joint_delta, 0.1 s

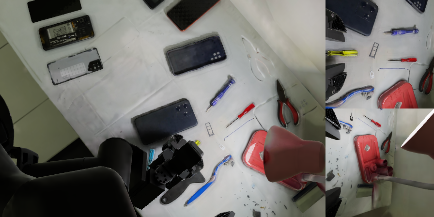R joints 57 -9 -3 -145 -6 26 4, 279 -219 127, 83 14 -54, 16 -99 -1, 82. L joints 21 4 -36 -121 30 47 56, 285 8 29, 59 3 -81, 4 -100 -1, 41. Camera 203 24 1022, 9 12 -99, 79 -62 0

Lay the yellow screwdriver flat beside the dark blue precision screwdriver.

L485501505524506488488490
